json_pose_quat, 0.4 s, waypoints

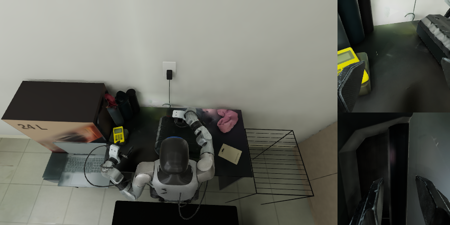R 392 -46 41, 19 24 -95, 98 -11 17, 34. L 166 286 144, 89 -36 -26, -36 -93 6, 82. Camera -191 12 1146, 50 3 -87, 4 -100 -1
{"right": {"position": [0.392, -0.046, 0.041], "rotation": [0.022, -0.729, -0.667, -0.153], "gripper": 0.034}, "left": {"position": [0.166, 0.286, 0.144], "rotation": [0.135, 0.785, -0.126, 0.592], "gripper": 0.082}}

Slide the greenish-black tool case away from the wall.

{"right": {"position": [0.396, -0.039, 0.026], "rotation": [0.024, -0.726, -0.671, -0.151], "gripper": 0.035}}
